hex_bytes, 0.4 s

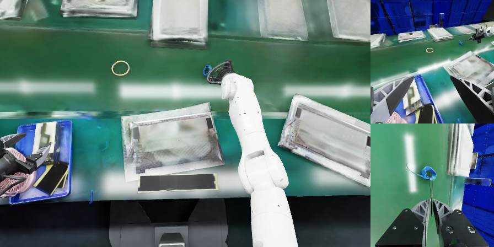R 224 844 589, -1 69 72, -1 -72 69, 4. L -406 652 193, 29 60 75, 93 0 -36, 80. Camera 933, 5 93 37, 100 -6 0

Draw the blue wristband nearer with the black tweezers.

8F57757A38078597B7FFF800800800800800800000
